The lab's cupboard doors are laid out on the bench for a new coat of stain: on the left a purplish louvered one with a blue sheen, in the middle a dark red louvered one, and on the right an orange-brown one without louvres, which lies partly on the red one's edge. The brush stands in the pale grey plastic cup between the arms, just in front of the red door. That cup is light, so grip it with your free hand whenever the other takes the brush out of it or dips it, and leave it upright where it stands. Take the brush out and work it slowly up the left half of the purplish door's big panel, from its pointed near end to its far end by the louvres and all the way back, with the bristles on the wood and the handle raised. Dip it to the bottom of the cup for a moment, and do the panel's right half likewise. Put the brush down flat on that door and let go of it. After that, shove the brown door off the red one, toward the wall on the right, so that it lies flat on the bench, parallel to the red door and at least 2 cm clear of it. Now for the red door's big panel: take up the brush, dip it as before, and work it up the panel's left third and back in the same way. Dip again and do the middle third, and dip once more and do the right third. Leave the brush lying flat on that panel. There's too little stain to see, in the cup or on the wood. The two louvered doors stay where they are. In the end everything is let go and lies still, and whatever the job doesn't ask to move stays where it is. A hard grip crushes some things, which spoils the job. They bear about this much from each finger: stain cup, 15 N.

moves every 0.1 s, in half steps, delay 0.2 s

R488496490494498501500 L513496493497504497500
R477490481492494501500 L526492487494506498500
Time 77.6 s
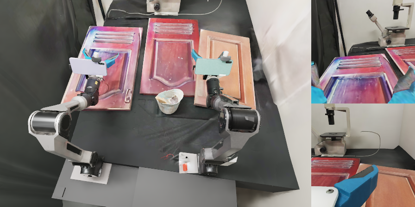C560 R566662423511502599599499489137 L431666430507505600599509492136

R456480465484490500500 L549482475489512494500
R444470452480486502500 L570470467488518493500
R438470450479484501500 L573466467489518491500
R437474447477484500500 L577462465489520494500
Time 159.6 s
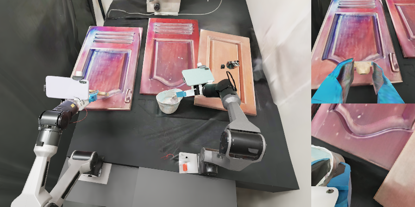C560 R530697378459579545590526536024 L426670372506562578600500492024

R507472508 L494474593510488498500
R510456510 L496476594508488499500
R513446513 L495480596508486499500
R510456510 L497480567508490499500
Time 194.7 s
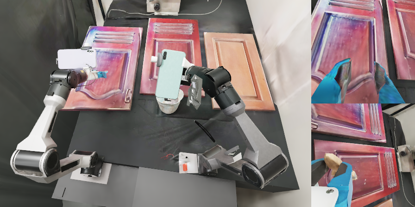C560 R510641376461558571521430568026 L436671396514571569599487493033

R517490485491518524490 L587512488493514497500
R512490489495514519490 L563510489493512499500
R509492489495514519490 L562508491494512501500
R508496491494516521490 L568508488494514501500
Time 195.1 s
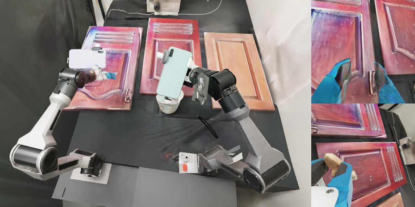C560 R512641374462558572534436569026 L448673394521572566598484487033

R509496489493518525490 L583508487494516501500
R508494493495514519490 L560506489494510501500
R506490492495514522490 L563506489494510501500
R506490492494516523490 L568506488494512501500
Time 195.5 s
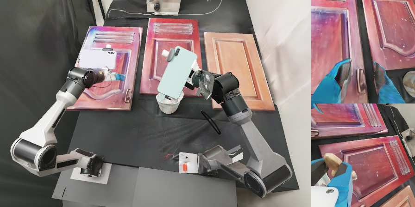C560 R514642372463559572545444569026 L460673392527573563596483479033

R509492489493518525490 L583508487494516501500
R505492494496514520490 L560508489494512501500
R506492492495516522490 L558510485494512501500
R508494491493520525490 L565512480494512501500
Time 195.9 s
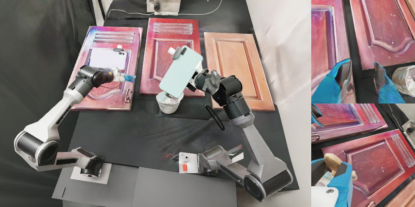C560 R516643371463558572557452567026 L471674391532574559594481472033

R508492491493520525490 L569514478494514501500
R512494489492522529490 L571518473496514502500
R516496487489526532490 L571520470497516503500
R510496490491520527490 L554514477499512502500
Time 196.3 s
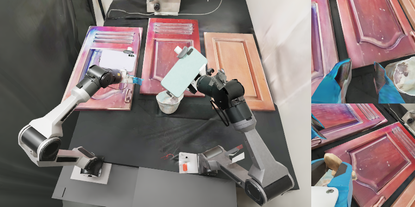C560 R518644369464559573568463563026 L482676387537575555592481465033

R509494489491520527490 L554514477499512502500
R509496489491520527490 L554514477502512501500
R507496488491520527490 L552514477502512501500
R506498489491518524490 L546514481502510501500
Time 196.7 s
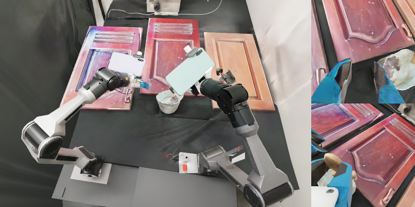C560 R521644367466559573580477556026 L491678382540576551589481459033

R505496491494516521490 L538516485499508502500
R505496491495514519490 L533518485497508503500
R503494493495512516490 L528516487499506504500
R504494495497508513490 L524510489500506503500
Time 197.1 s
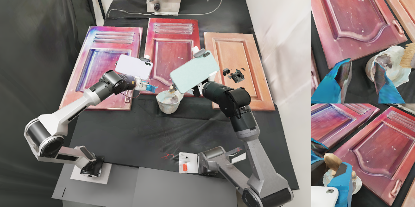C560 R522645365467559573586488549026 L497680379543576549587481454033

R501494496498506512490 L521506494
R498492496500506510490 L518504497
R498492496500506510490 L519506495500504500500
R503494497500506510490 L519506495
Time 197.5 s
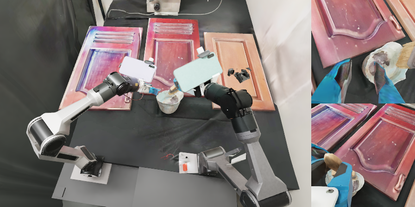C560 R524646365467559573589494545026 L500681377544576547586481452033

R503494497500506510490 L519506495
R501494498501504506490 L517506495
R496492499 L513504497
R496492499 L507502501
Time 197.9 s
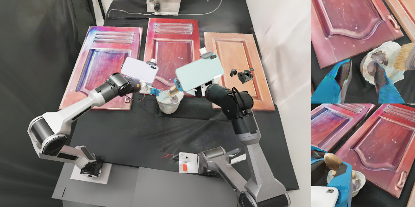C560 R524646364467560573590498543026 L502682376544577547585481451033

R497490500 L506502502
R499490502 L504502501
R499492502 L506502499
R500492503 L504500501
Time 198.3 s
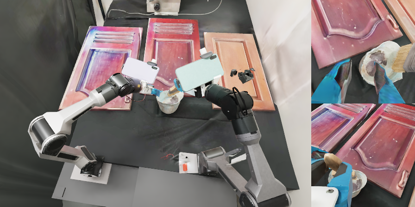C560 R524646364467560573591499542026 L503682376544577547585481451033

R500492503
R499494504 L503498503
R500496503 L503496503
R500496503 L502496501
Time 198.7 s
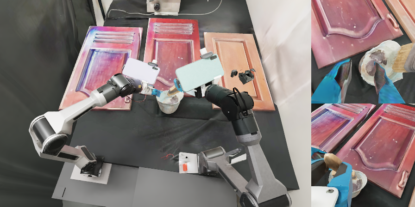C560 R524645364467559573591498542026 L503683376544577546585481451033

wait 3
L500504500500502500500
L500510500
L503522500
L503538497499502502500
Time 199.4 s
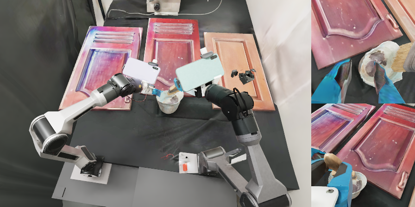C560 R524645364467559574591498542026 L504682377545576547585481450033

L501548493
L499550492
L498542493
L498532493499502502500
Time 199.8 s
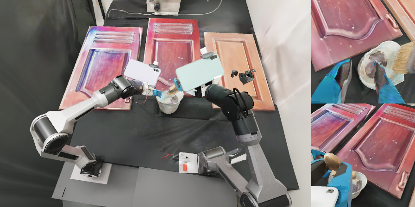C560 R524645364467559574591498542026 L505687377545576547584481449033

L499528494
L499528494
L498530493
L495528493
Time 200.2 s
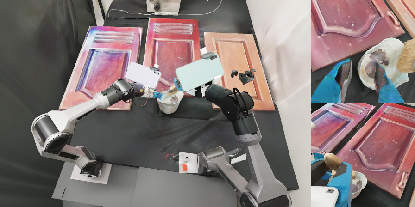C560 R524645364467559574591498542026 L505689376546575547584481449033

L495526493
L495524493
L495520493
L495518493
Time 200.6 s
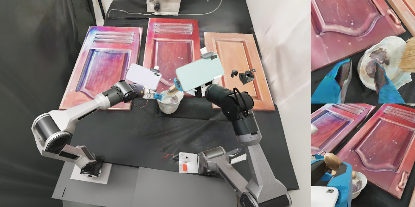C560 R524645364467559574591498542026 L505692376546575547584481448033

L495516493
L495516493
L495514493
L498508496
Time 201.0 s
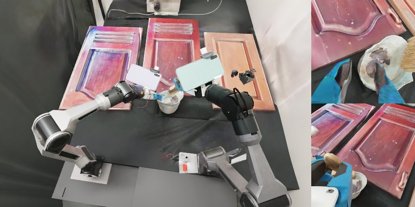C560 R524645364467559574591498542026 L505693376546576547584481448033

hold
hold
hold
hold
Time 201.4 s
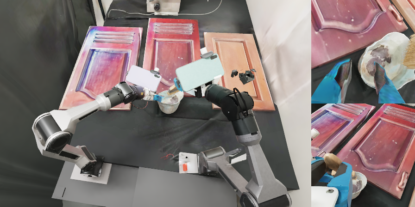C560 R524645364467559574591498542026 L505694375545576546584482449033

L500500500500500500475
L499500502500500500475
L499500502500500500487
hold
hold
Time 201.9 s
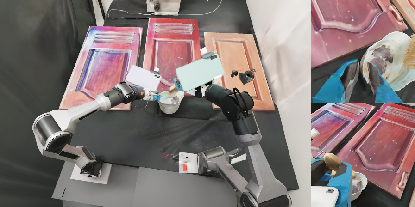C560 R524645364467559574591498542026 L505694375545577546584482449008

hold
L500500500500500500504
hold
hold
hold
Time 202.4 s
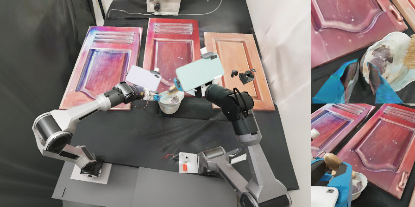C560 R524645364467559574591498542026 L505694375545577546584482449011

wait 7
L500500500500500500508
L499500502500500500509
L499500502500500500493
L497500500500500500489
